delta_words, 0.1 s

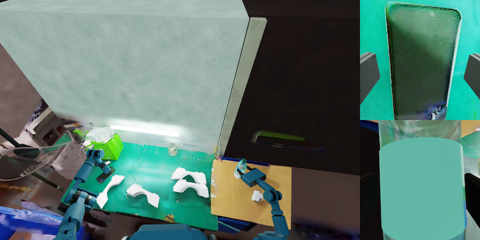R 461 1190 618, -39 42 82, -91 -2 -42, 72. L -618 1293 662, 6 100 7, 77 0 -64, 72. Camera 1334, -1 72 69, 100 1 0

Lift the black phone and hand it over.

R right 14 up 6 near 30 tipaway 0 L down 13 tipaway 0
